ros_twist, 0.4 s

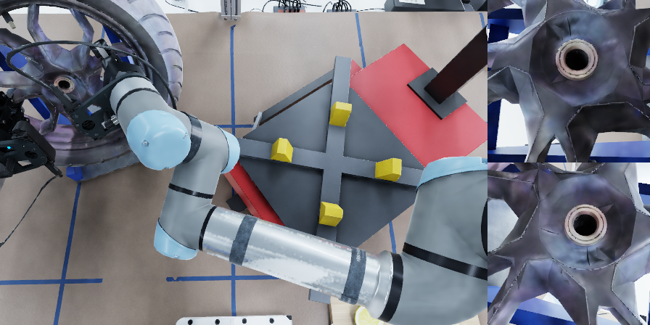R 622 230 277, 79 48 -39, 29 28 92, 14. L 551 413 251, 94 10 -33, -31 -14 -94, 14. Camera 211 -19 794, 33 -2 -94, -3 -100 1

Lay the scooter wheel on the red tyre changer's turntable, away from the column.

right_twist: {linear: {x: -0.019, y: -0.026, z: 0.043}, angular: {x: 0.00, y: 0.00, z: 0.00}}
right_gripper: {position: 0.000}
left_twist: {linear: {x: -0.019, y: -0.025, z: 0.044}, angular: {x: 0.00, y: 0.00, z: 0.00}}
left_gripper: {position: 0.000}
